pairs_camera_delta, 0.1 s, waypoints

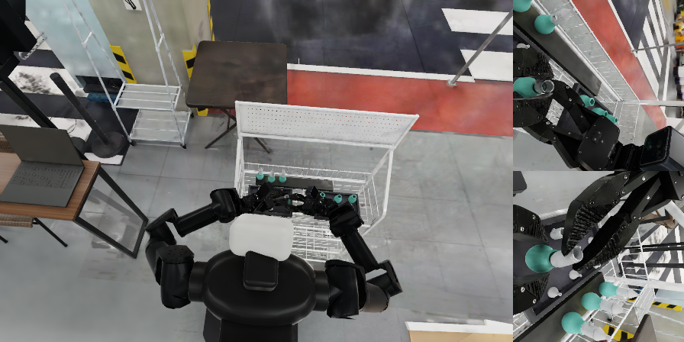R 151 151 1340, -71 -5 70, 49 -75 45, 37. L 142 121 1288, 76 -9 65, 46 78 -43, 18. Camera 1335, 2 -50 -87

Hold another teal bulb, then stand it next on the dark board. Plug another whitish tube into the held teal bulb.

R: position x=+1 y=-2 z=+0 rotation rx=+0.3 ry=+0.1 rz=+0.1 grip=-37 | L: position x=+5 y=+0 z=+5 rotation rx=-5.9 ry=-9.9 rz=+5.5 grip=-18
